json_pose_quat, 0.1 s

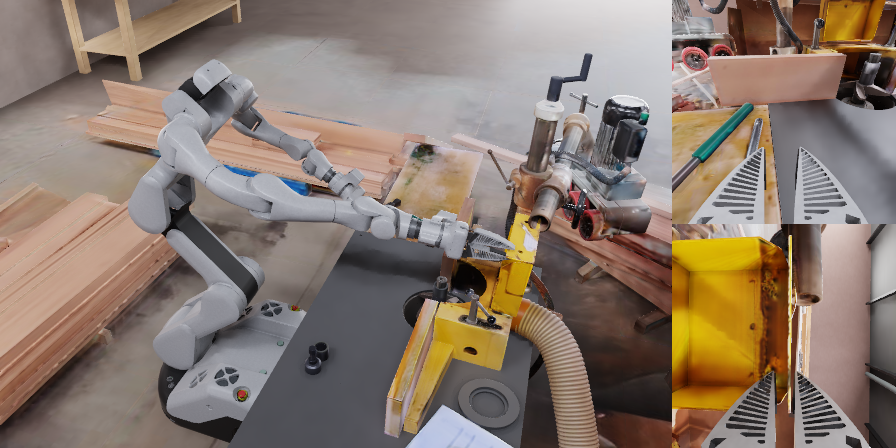R 948 -120 340, 99 9 -11, 11 1 99, 23. L 492 291 74, 86 -13 -49, -15 -99 0, 41. Camera 955 -1459 1288, -29 77 -56, 94 35 0
{"right": {"position": [0.948, -0.120, 0.340], "rotation": [0.450, 0.502, 0.550, 0.493], "gripper": 0.023}, "left": {"position": [0.492, 0.291, 0.074], "rotation": [0.038, 0.860, -0.066, 0.505], "gripper": 0.041}}

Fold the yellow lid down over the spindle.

{"right": {"position": [0.949, -0.121, 0.346], "rotation": [0.452, 0.501, 0.547, 0.495], "gripper": 0.025}, "left": {"position": [0.489, 0.291, 0.069], "rotation": [0.037, 0.863, -0.066, 0.499], "gripper": 0.042}}
